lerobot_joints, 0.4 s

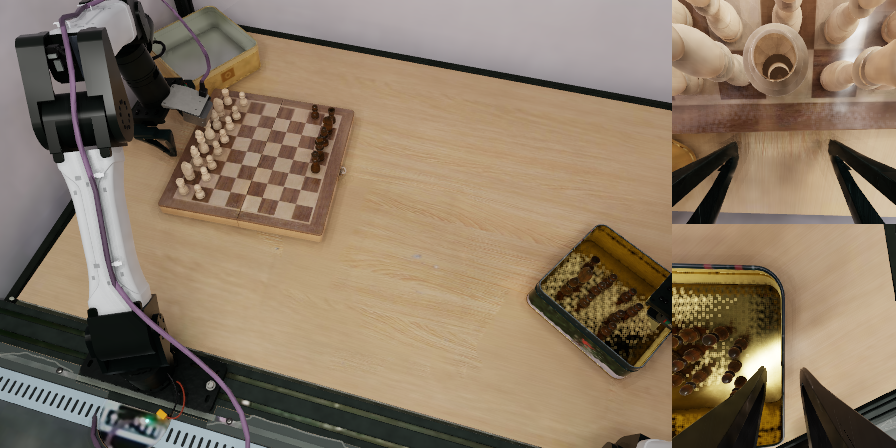R joints -15 85 50 -52 5 19, 235 -384 49, 3 -11 -99, -55 -83 7, 32. L joints 24 139 114 -72 11 111, 414 459 18, 0 -21 -98, -100 -6 1, 86. Camera -119 6 725, 51 14 -85, 27 -96 0
{"right_j1.pos": -14.7, "right_j2.pos": 85.2, "right_j3.pos": 50.4, "right_j4.pos": -52.0, "right_j5.pos": 5.3, "right_j6.pos": 18.6, "right_grip.pos": 37, "left_j1.pos": 24.4, "left_j2.pos": 138.5, "left_j3.pos": 114.2, "left_j4.pos": -71.6, "left_j5.pos": 10.9, "left_j6.pos": 111.3, "left_grip.pos": 100}

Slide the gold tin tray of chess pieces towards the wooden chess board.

{"right_j1.pos": -14.6, "right_j2.pos": 85.0, "right_j3.pos": 49.9, "right_j4.pos": -51.9, "right_j5.pos": 5.3, "right_j6.pos": 18.6, "right_grip.pos": 37, "left_j1.pos": 24.4, "left_j2.pos": 138.4, "left_j3.pos": 114.0, "left_j4.pos": -72.3, "left_j5.pos": 10.9, "left_j6.pos": 111.5, "left_grip.pos": 100}
